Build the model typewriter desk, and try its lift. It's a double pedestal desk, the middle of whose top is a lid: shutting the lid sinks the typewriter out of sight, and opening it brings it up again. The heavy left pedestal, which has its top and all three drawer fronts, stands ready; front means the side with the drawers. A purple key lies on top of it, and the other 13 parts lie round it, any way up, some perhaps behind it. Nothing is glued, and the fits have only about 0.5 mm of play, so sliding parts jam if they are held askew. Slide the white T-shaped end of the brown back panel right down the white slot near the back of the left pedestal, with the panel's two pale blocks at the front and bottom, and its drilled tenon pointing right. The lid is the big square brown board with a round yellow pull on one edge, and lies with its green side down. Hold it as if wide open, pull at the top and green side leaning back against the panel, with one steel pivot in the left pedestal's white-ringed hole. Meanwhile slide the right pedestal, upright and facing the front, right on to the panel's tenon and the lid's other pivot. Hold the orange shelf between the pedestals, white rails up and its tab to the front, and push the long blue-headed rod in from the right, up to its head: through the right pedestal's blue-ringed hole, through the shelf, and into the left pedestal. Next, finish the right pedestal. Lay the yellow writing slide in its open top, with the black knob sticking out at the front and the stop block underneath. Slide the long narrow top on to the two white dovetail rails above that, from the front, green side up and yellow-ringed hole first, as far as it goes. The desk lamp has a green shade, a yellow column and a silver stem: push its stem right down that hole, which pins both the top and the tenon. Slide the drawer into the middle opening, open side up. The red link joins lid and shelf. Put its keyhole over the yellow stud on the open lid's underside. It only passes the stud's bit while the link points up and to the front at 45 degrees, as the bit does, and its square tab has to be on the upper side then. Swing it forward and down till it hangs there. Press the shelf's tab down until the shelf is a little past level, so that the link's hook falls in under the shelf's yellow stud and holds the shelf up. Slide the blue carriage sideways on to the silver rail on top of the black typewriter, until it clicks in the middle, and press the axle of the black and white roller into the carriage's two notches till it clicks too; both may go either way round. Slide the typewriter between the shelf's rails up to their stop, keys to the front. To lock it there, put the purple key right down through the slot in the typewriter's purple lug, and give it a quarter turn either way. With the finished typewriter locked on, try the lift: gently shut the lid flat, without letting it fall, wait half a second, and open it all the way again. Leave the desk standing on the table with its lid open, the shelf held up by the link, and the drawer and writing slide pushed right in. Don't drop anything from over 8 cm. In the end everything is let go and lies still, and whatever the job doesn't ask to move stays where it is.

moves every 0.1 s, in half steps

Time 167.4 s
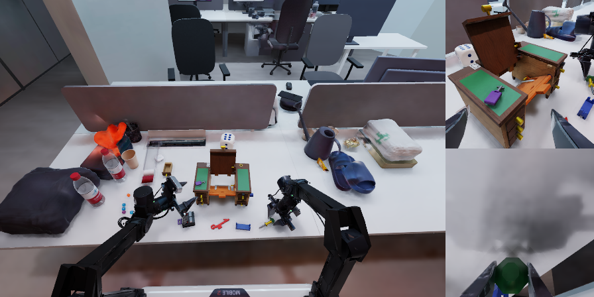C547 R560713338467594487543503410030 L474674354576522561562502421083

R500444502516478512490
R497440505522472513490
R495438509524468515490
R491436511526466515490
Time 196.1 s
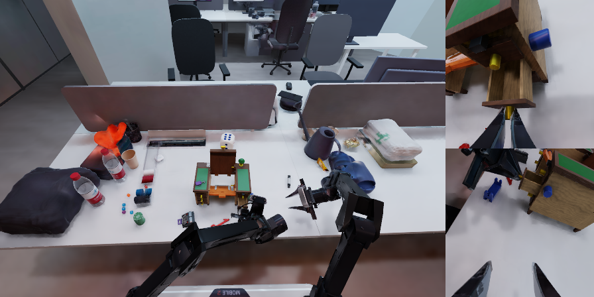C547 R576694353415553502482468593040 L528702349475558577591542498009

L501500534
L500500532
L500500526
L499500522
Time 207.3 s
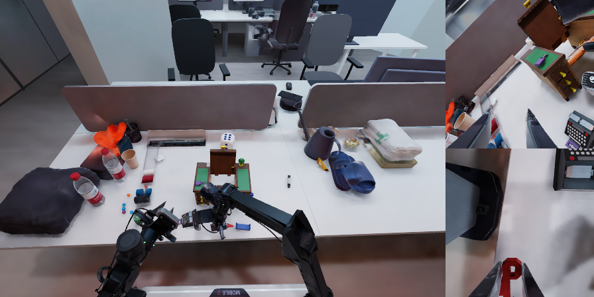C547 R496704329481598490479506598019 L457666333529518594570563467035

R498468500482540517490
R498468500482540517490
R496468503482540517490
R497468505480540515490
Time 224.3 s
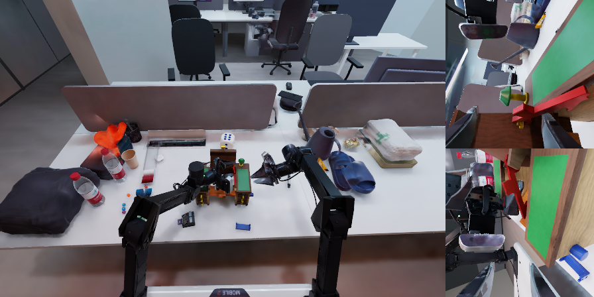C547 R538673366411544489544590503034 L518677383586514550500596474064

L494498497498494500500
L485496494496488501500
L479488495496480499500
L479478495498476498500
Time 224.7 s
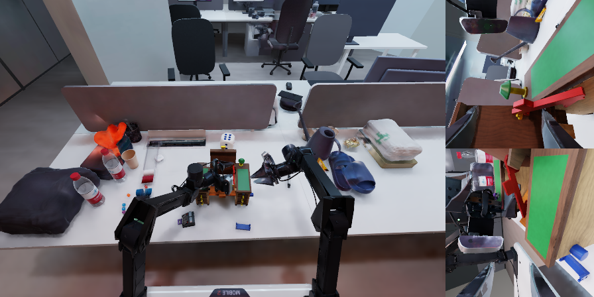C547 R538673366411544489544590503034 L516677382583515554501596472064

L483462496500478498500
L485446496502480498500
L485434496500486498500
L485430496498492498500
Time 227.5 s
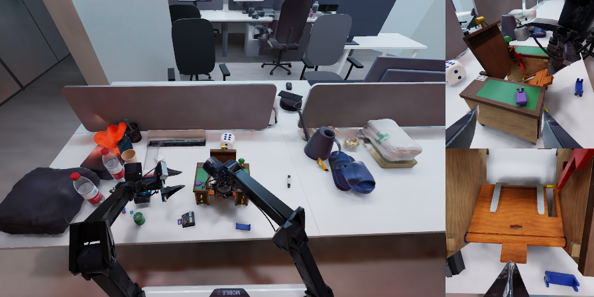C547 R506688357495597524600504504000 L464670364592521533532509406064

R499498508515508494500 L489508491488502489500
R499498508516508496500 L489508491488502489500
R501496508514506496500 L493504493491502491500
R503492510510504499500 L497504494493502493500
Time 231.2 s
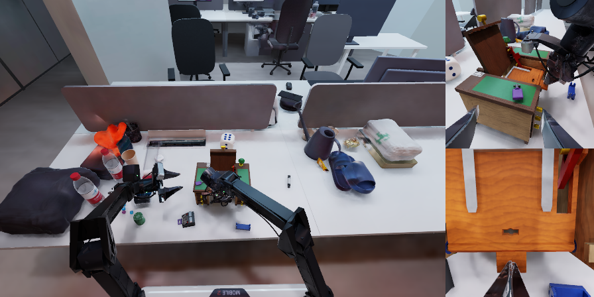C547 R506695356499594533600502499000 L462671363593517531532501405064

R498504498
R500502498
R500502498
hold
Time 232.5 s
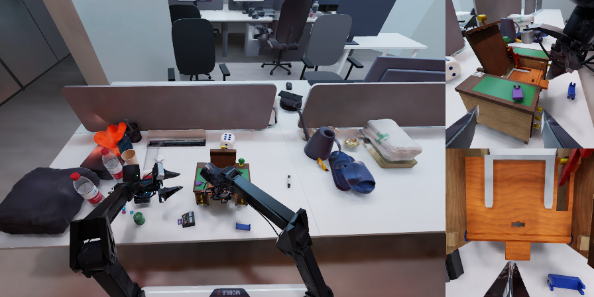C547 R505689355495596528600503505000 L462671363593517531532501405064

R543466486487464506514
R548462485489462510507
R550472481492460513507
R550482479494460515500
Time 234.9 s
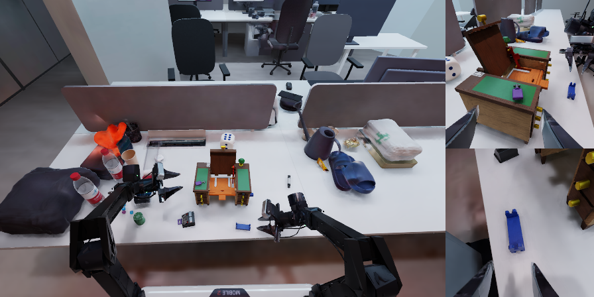C547 R544706333421561509522515596038 L462671363593517531532501405064

R488510502520486511500
R488508504516486512500
R488506504514488510500
R490502501511490509500
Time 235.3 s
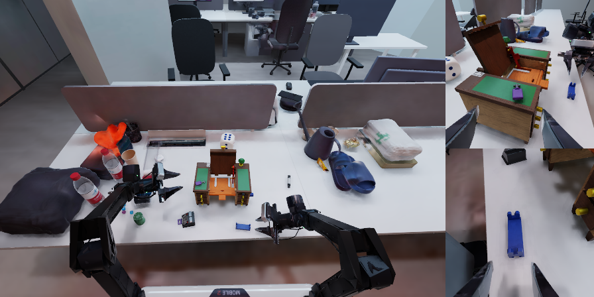C547 R542708334418557508515507599038 L462671363593517531532501405064

R490502501511490509500
R488504500512490511500
R490502499509492509500
R494498501507494507500
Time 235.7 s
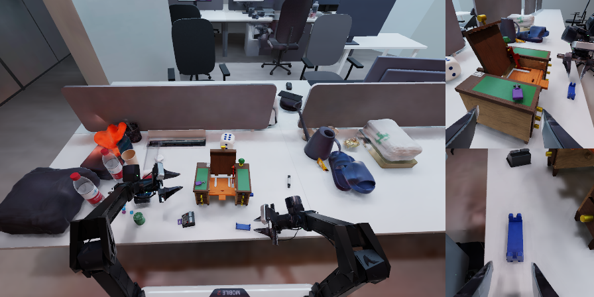C547 R540710334416553507510502599038 L462671363593517531532501405064

R498494500503496506500
R498494500
R498494500
R500494500
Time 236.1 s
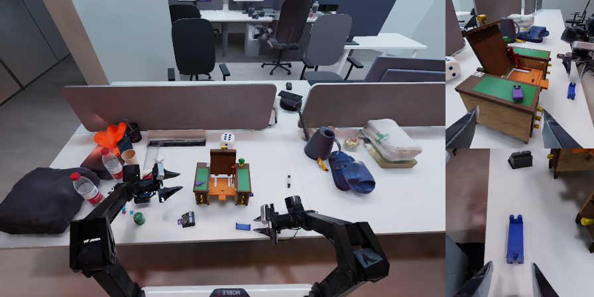C547 R540710334415552506508502600038 L462671363593517531532501405064

R500496500
hold
hold
hold
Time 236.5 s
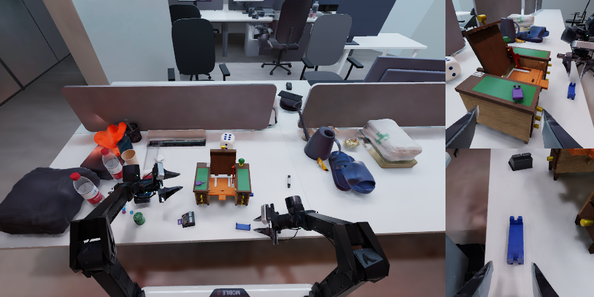C547 R540709334414551506508502600038 L462671363593517531532501405064

R488512502
R480524503
R480524503
R484520504
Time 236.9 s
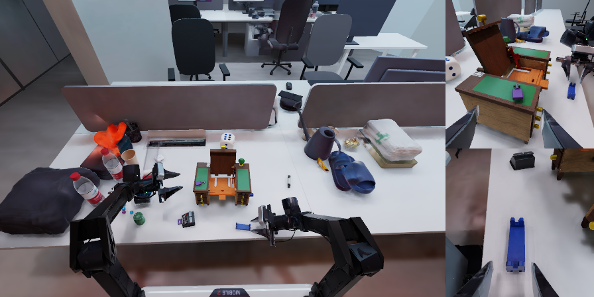C547 R537712334414550505507502600038 L462671363593517531532501405064

R487520506
R488522504
R491520505
R491518505
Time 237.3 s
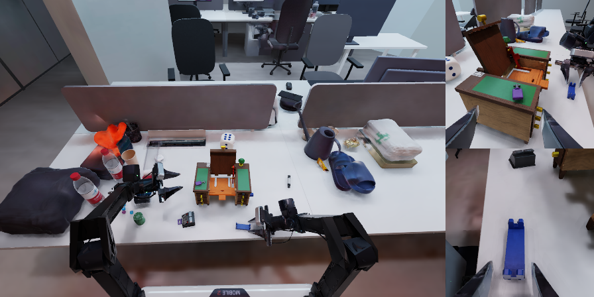C547 R535715334414550505507502600038 L462671363593517531532501405064

R493516505
R492516503
R492516503
R496512503
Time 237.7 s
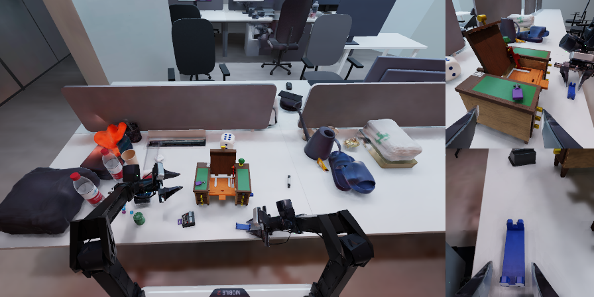C547 R533717334414550505507502600038 L462671363593517531532501405064

R501508504
R502506502
R502506502
R502506502
R503506504
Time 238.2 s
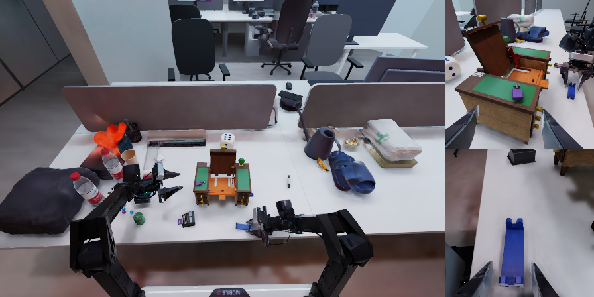C547 R533717335414551506508501600038 L462671363593517531532501405064

R500504502
hold
hold
hold
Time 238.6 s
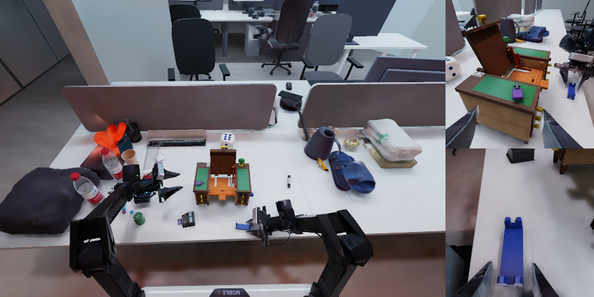C547 R533717335414551506508501600038 L462671363593517531532501405065

hold
R500500500502500500470
R500500500502500500470
R500500500502500500482
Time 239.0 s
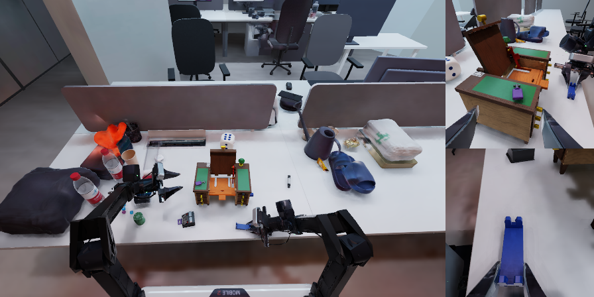C547 R533718335415551506508501600022 L462671363593517531532501405065

R500500500500500500487
R500500500500500500487
R500500500500500500487
R500484500498502498490 L500518500499500508496
R500470500495504497490 L500536502500500516500
R494460499488508487490 L500564502500502528478
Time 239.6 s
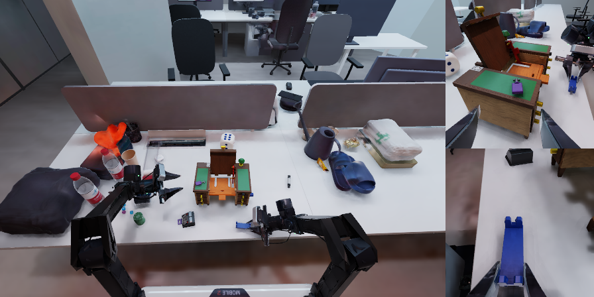C547 R533714335416553507510502600022 L462675363593522531531502405057

R489462493483514480490 L502578502501508536480
R493476493486512484490 L502556500500506528489
R484478488483514480490 L501556494500512528479
R472472484480516472490 L501564496500520530480
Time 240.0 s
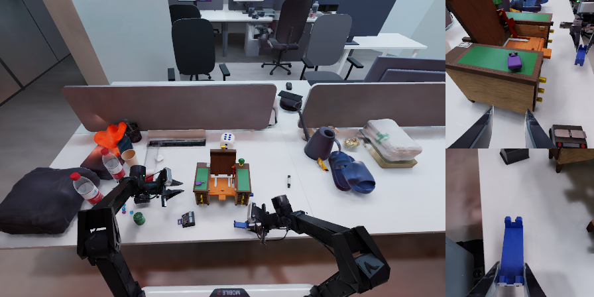C547 R530709333424564508517509598022 L462686363589538525524507403028

R453464478483518468490 L503580490497528535475
R450472477483524466490 L504580483496532533485
R446480473487528465490 L503568479498534529484
R442482476493530467490 L503564477497536525492
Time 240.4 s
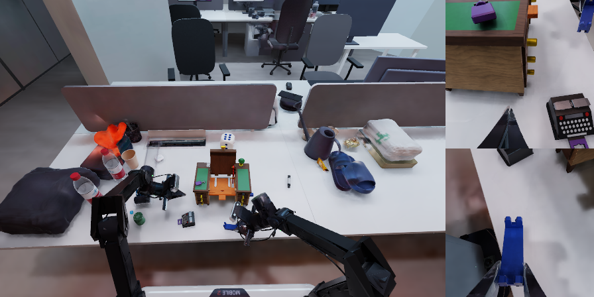C547 R518703328440580510530511595022 L463700361584554507504507400000

R462488485497524478490 L502542484498526516500
R460492489502528484490 L503538479496528515500
R449496485505532481490 L503540479496532513500
R452492486506524487490 L503536477495528511500
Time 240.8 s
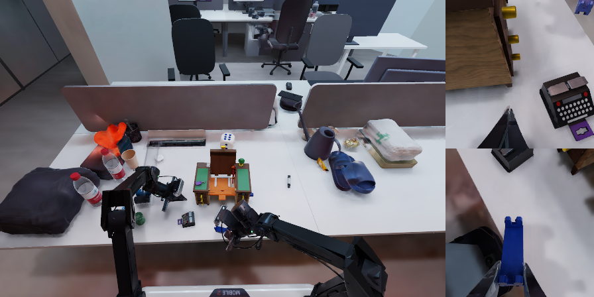C547 R508702323453586519544504590022 L463708359579560492486506401000

R455494492511530492490 L502536473493532509500
R449496493517538492490 L502536471493538509500
R455494492514528496490 L502528473493528507500
R455494498515530504490 L504522469495526507500
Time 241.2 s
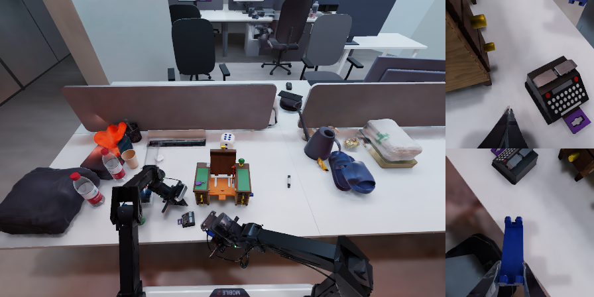C547 R500702319461586532558496581022 L464714355574563477469502405000

R450496501519536505490 L502520469495530505500
R437496495524538511490 L504520467492530503500
R437494499524540515490 L502514469492524503500
R444496506525542519490 L499502480496514503500
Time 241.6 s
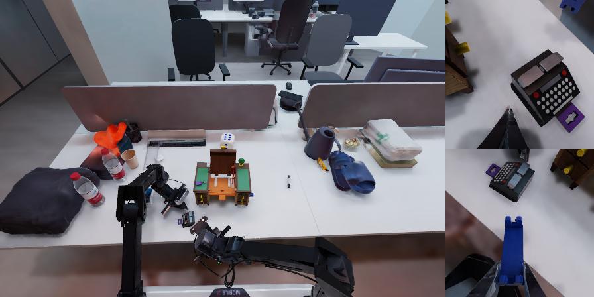C547 R489703317466580550574489567022 L464717351569563466455500411000

R446498505525542521490 L498500486496508503500
R451502509525540523490 L499500490
R455502510523538523490 L499500492
R471496512517526518490 L499500492
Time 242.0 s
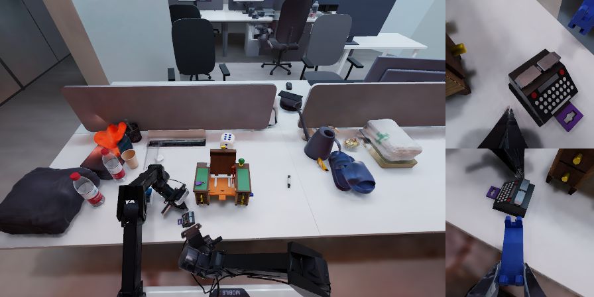C547 R481706316471569566587490549022 L464717351569563464454500411000

R478496515516526516490 L499498490
R478498519516526516490 L499500492
R478504515516524516490
R486502514514522516490
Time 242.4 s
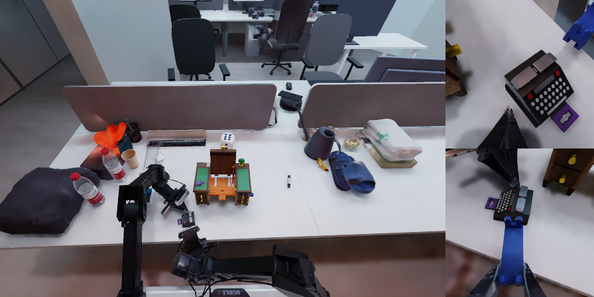C547 R477709317475562574593494537022 L464717350568563463453499412000

R490498517514520514490
R492498517514518512490
R492498515514516512490
R494498515512516511490
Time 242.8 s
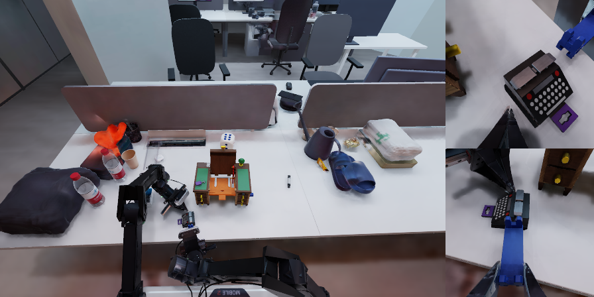C547 R475711319478556580596498528022 L464717350568563463453499412000

R496496515512516511490
R500492512509512507490
R501490510507508505490
R499488508506504503490
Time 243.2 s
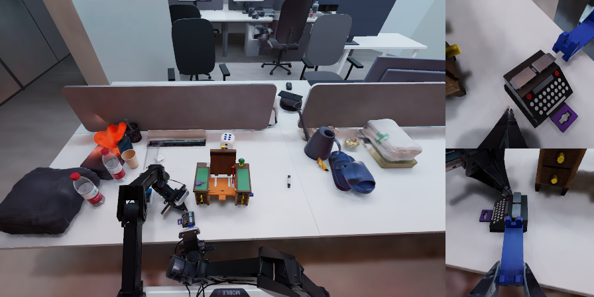C547 R475712320480554582597501524022 L464717350568563463453499412000

R501490506506504501490
R501490506506504501490
R503492506
R503494504
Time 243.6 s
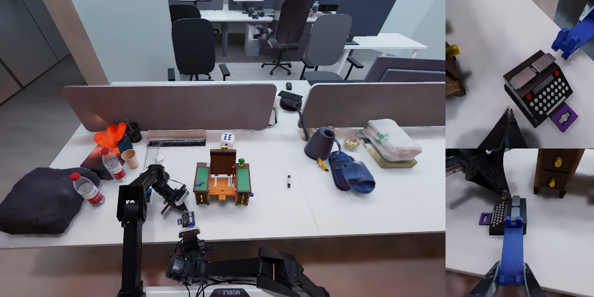C547 R475711320480552583597500523022 L464717350568563463453499412000

R500496502
hold
hold
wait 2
R499500504 L501498496
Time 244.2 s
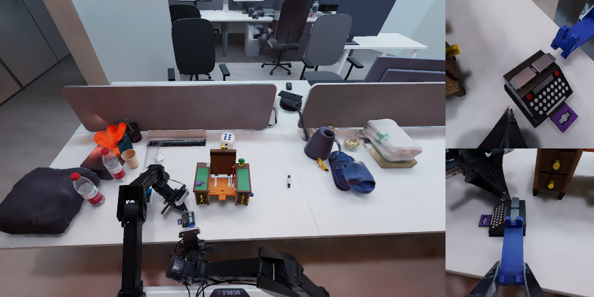C547 R475710321481551584597501522022 L464717350568563463453498412000

R499502506 L503498490
R499504508 L504498487502498500500
R499504510 L505494493506498499500
R499502508 L502494502506498499500
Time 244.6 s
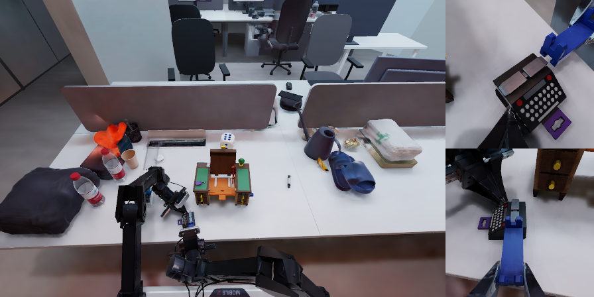C547 R474711322481551584598501522022 L464718347568563462453498412000

R499500504 L503494506
L503496506
L503494506
L503494506
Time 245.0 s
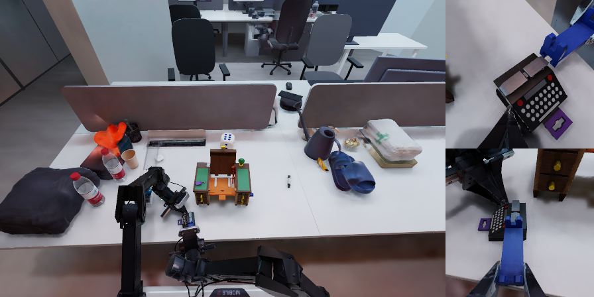C547 R474711322481551584598501522022 L464718347568563463453498412000

L501494504
L502496502
L500498502
hold
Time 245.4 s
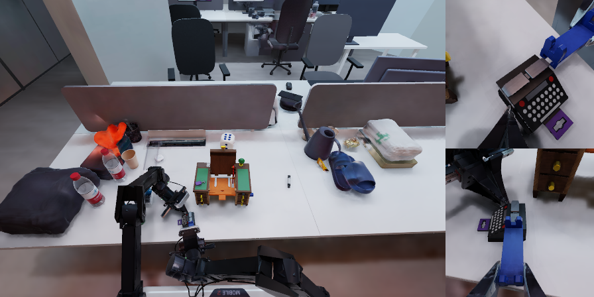C547 R474711322481551584598501522022 L465717347568563463453499412000

hold
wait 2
R502502502
R503500506500498498490
R501500510
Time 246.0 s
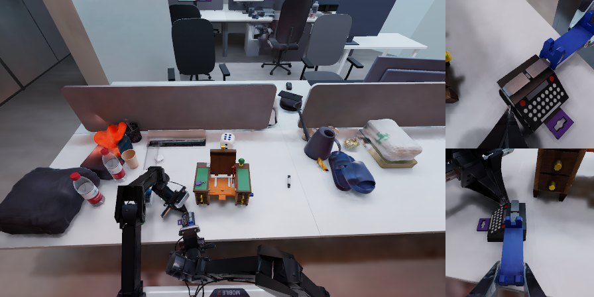C547 R474711322481552583597501522022 L465717348568563464453499412000

R500500512
R498498512
R496498513
R497500508
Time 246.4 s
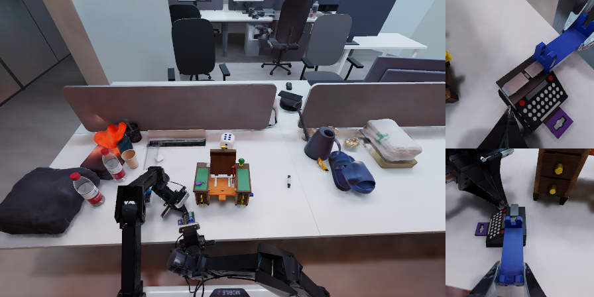C547 R474711325480552583597500523022 L465717348568563464453499412000

hold
hold
hold
R497500510
R495500523
